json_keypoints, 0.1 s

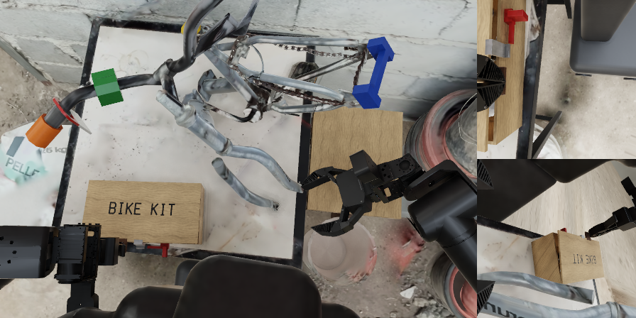R 244 -119 185, -35 81 -47, 92 20 -33, 94. L 124 292 134, 4 0 -100, -7 100 0, 0. Camera 155 13 1051, 22 2 -98, 9 -100 0
{"right": {"points": [286.0, -216.3, 241.5, 191.3, -130.7, 204.5, 296.5, -107.3, 166.2]}, "left": {"points": [119.4, 292.0, 253.7, 123.7, 301.8, 133.8, 125.1, 281.8, 133.9]}}

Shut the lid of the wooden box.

{"right": {"points": [285.8, -216.6, 241.2, 191.0, -131.0, 204.4, 296.2, -107.4, 166.1]}, "left": {"points": [118.8, 290.9, 246.3, 121.1, 301.3, 126.4, 122.4, 281.3, 126.4]}}
